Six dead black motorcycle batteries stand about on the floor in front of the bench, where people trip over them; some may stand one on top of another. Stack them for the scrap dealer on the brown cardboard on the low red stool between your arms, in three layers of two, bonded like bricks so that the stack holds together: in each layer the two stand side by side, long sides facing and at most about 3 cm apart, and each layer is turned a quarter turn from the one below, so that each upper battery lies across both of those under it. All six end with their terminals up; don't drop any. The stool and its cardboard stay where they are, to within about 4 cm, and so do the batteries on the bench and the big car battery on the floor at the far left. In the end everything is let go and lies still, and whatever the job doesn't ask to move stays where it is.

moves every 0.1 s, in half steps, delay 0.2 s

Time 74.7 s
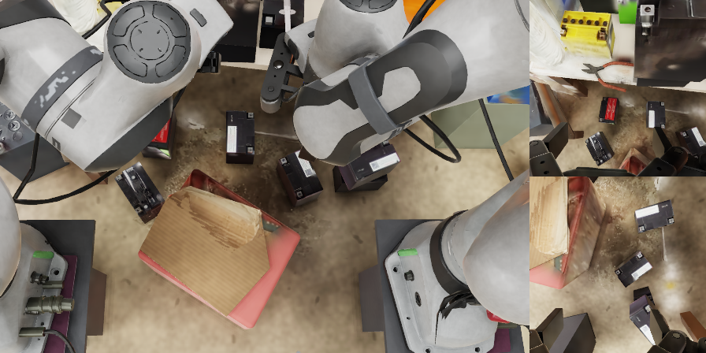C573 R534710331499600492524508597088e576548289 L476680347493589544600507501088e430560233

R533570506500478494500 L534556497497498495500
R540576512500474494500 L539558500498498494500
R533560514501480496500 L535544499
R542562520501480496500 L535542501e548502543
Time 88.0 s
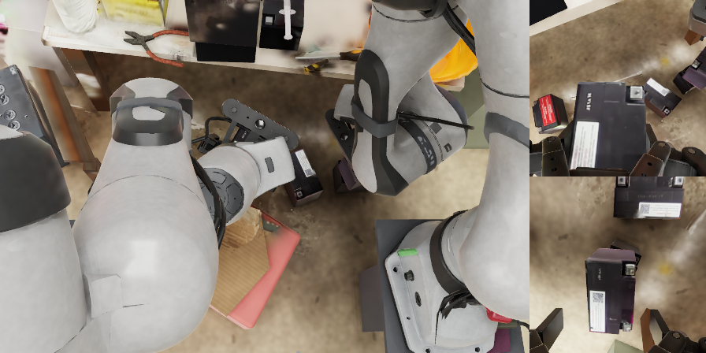C573 R574753341515599499458507591088e549586337 L506719323515588545587510452070e465572248

L503472433500498492490
L502478429500498492490
L501482425500496494490
L500484419500496492490
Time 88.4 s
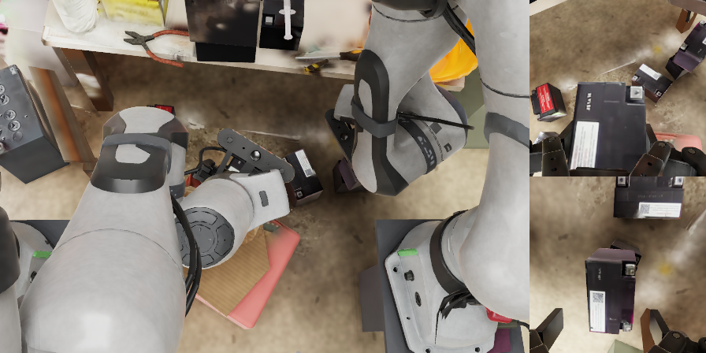C573 R574753341515599499458507591088e549586337 L505719311516588544586510450070e458570240

L503484433500496492490
L504488435500496492490
L504494443500496492490
L505496447500494492490
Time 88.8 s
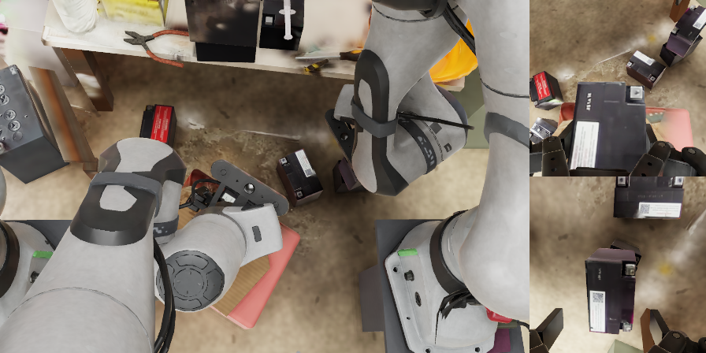C573 R574753341515599499458507591088e549586337 L503719300516588544585510449070e452570233

L504498451500494492490
L506496459500494494490
L509494471502496493490
L511494480502496493490
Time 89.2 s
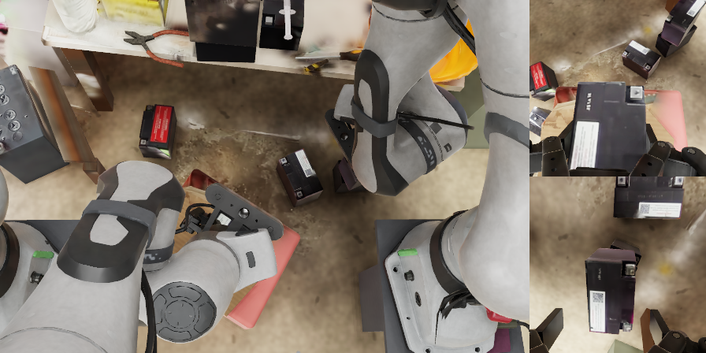C573 R574753341515599499458507591088e549586337 L501721292516589543585509448070e448570230

L513496486502494491490
L514498490502494491490
L514500490502494491490
L516502492504496493490
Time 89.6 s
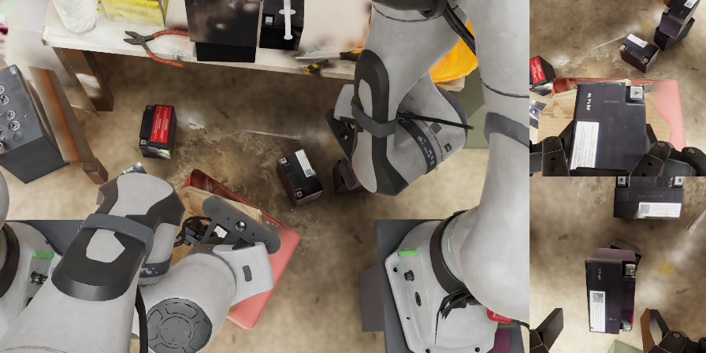C573 R574753341515599499458507591088e549586337 L500722288516589542585509448070e446570228

L517502494504496493490
L520500499504496491490
L525496502504494491490
L528492505504494491490
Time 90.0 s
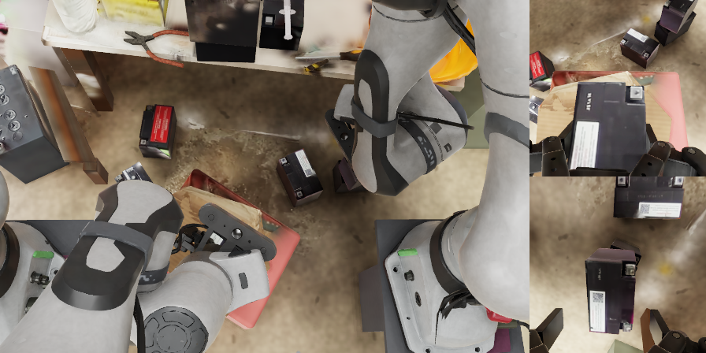C573 R574753341515599499458507591088e549586337 L498724286515589542585510448070e446571227

L531490506503496489490
L531488506503496489490
L531488506503496489490
L528488505504496491490
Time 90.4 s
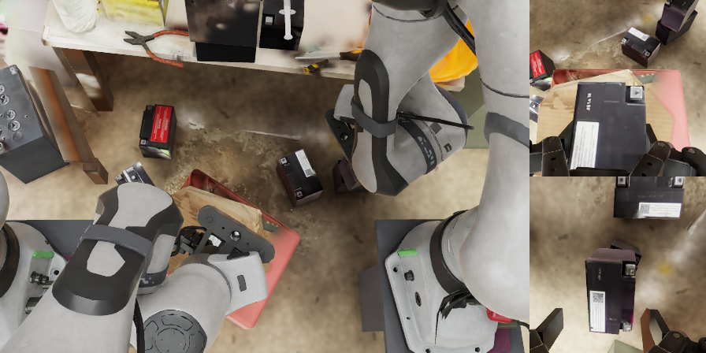C573 R574753341515599499458507591088e548586337 L498725286515589542585510448070e446572226

L524490504502498493490
L513492503
L504494501
hold
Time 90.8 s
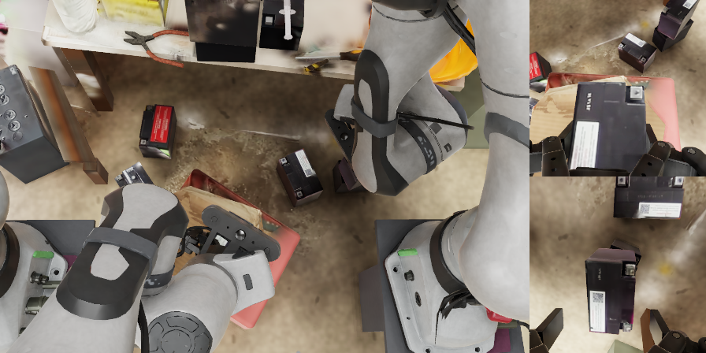C573 R574753341515599499458507591088e548586337 L502724287518588544586507450070e446573225

L496498501
L494500502
L494500502
L494500502
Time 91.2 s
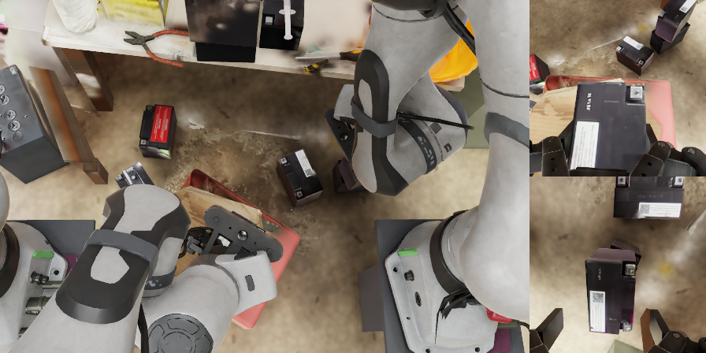C573 R574753341515599499458507591088e548586337 L503723287518588544586507450070e446573225

L494500502
L494500502
L496500499
hold
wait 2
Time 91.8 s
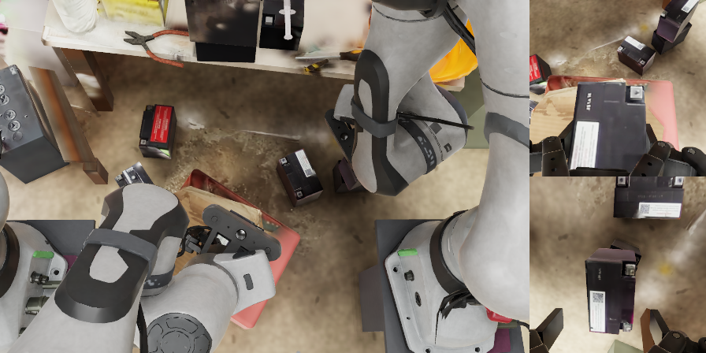C573 R574753341515599499458507591088e548587337 L502723287518588544586507450070e446573225

hold
R505514503 L499506496
R510526506500502500500 L497514497
R514544507 L497522497
R520562505 L497530497
R519558501 L498526501
R516562500 L501528504
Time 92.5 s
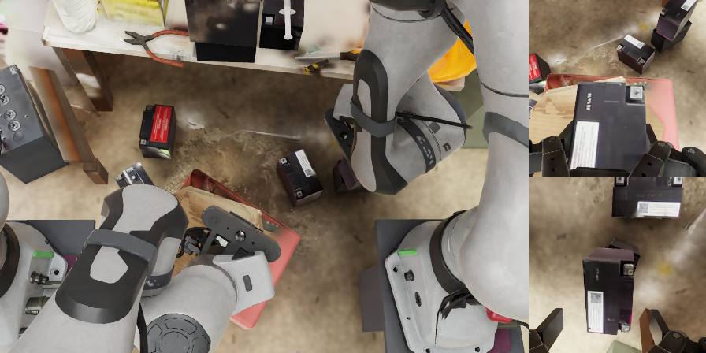C573 R575755342516599499458508591088e548589338 L501724286518588543586507450070e446573225

R513562501 L503528505
R509558502 L507530502
R508554500 L509530502
R508550500503504503500 L511528501
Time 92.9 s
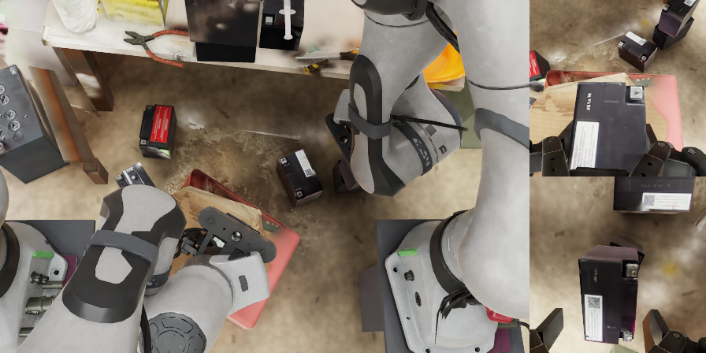C573 R576761342517599498458509590088e547595341 L500727287518588543586507450070e448575224

R508544500503504503500 L511526501
R506542500503504503500 L508524500
R506534498503504503500 L508522500
R506534498503504503500 L506522498
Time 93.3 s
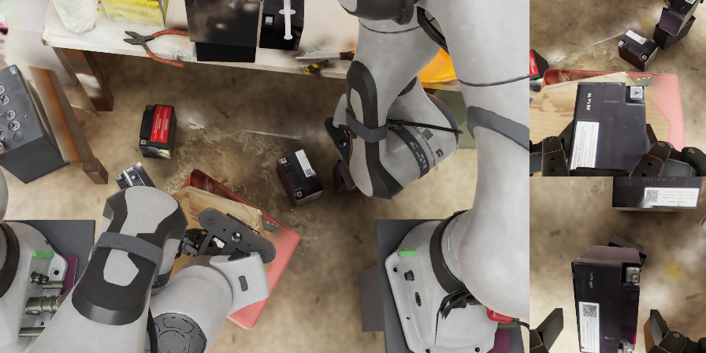C573 R577765342517598498458509590088e546600343 L500729287518588544586507450070e450577224

R506534498503504503500 L506524498
R506530498503504505500 L506522498
R506526498503504505500 L506520498
R505522497502504506500 L506516500
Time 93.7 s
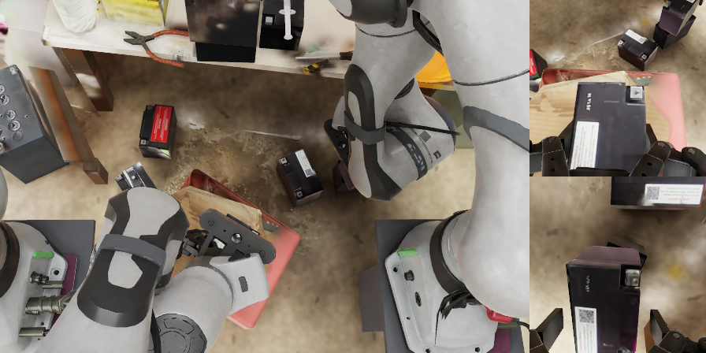C573 R577768343517598498458509591088e546603344 L500730287518588544586507450070e452579223

R505520497 L506514498
R503518497 L506512498
R503516497 L504508499
R501512496 L502504499
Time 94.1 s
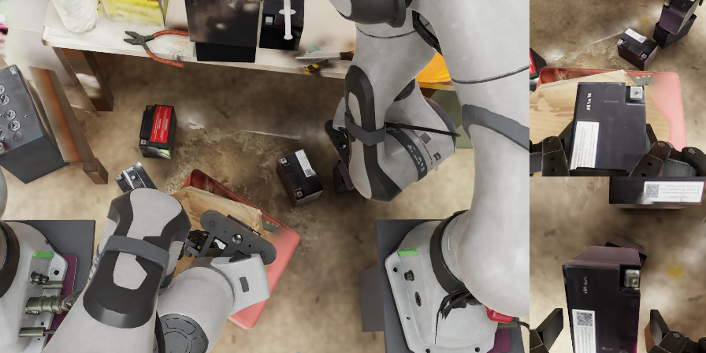C573 R578769343516599499460508591088e547605345 L501731287518588544586507450070e453580223

R499506496
hold
R496498501
R496496501
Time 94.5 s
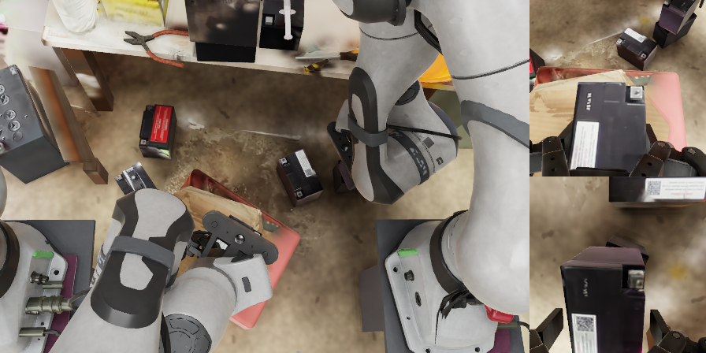C573 R578771342515599499460507591088e548607347 L502732287518588544586507450070e454581223

R498496501
R500496500
R500496500
R500496500
R500496500
R500496500
R500496500
R500496500 L498500501
R500496500
R500496500 L498502499
R500496500 L498504501
R501496498 L498506501
R501496498 L498508501
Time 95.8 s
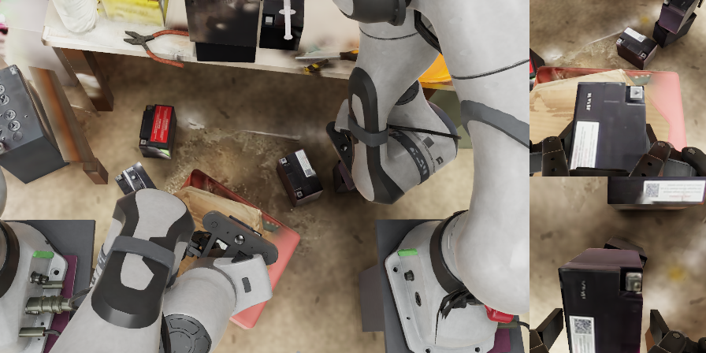C573 R578771342515599499460507591088e548607347 L502732287518588544586507450070e454581223

R503498495499500498460 L498508501500500500514
R503498495499500498460 L498508499500500500508
R503498497499500498460 L498508499500500500508
R502498499499500498460 L494510500
